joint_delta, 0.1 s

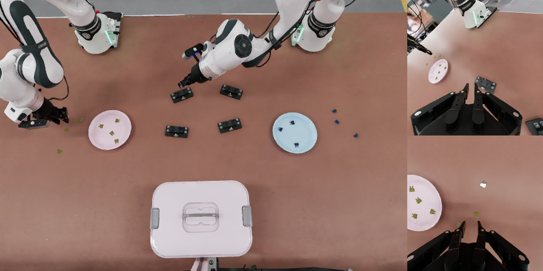R joints 4 9 -14 -146 11 153 -27, 442 -600 60, -1 5 -100, 13 -99 -5, 35. L joints -20 31 -43 -121 -35 169 118, 314 -82 138, -12 -60 -79, -70 62 -36, 18. Camera 869 28 1034, -35 -3 -94, -1 100 -2

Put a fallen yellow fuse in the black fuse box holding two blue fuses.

R514527489505460532553499 L491499506507508503488499
